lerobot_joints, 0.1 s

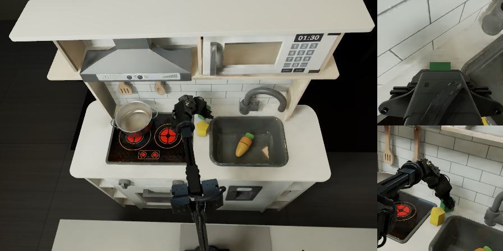R joints 8 24 -14 -31 59 59, 455 -10 93, 43 -39 -81, -65 -76 2, 26. Camera 0 -1 797, 49 5 -87, -1 -100 -7
{"j1.pos": 7.7, "j2.pos": 23.9, "j3.pos": -13.7, "j4.pos": -31.3, "j5.pos": 59.2, "j6.pos": 58.7, "grip.pos": 51}

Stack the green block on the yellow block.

{"j1.pos": 9.4, "j2.pos": 19.3, "j3.pos": -14.5, "j4.pos": -30.4, "j5.pos": 62.7, "j6.pos": 57.4, "grip.pos": 1}
